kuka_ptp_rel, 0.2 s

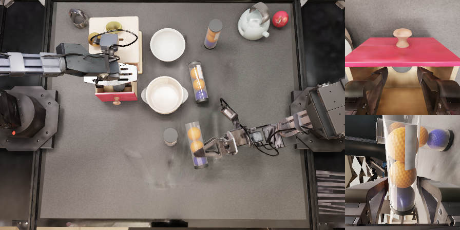R joints 17 25 61 2 -81 81, -111 -65 88, -23 97 -10, 16 -7 -99, 41. L joints 16 0 37 12 51 -83, 110 181 53, 14 1 -99, -4 100 0, 50. Camera -155 9 943, 18 0 -98, 0 -100 0

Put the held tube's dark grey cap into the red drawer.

R: PTP_REL {A1 0.04, A2 0.00, A3 0.00, A4 0.05, A5 -0.06, A6 0.00}
R: GRIP(0.0)
L: PTP_REL {A1 -0.14, A2 -1.23, A3 -1.15, A4 -0.29, A5 2.47, A6 0.43}
L: GRIP(48.8)
